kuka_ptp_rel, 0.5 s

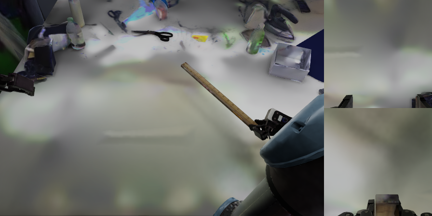R joints 41 -89 140 -145 -44 -85, 483 -364 117, 57 45 -69, -61 79 0, 31. L joints 71 -127 113 -102 -82 -15, 368 358 420, 46 -1 -89, 2 100 -1, 88. Camera -11 -18 842, 62 1 -79, 2 -100 0

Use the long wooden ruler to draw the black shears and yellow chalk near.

R: PTP_REL {A1 0.71, A2 -1.42, A3 -3.00, A4 5.70, A5 0.47, A6 -1.91}
R: GRIP(0.5)
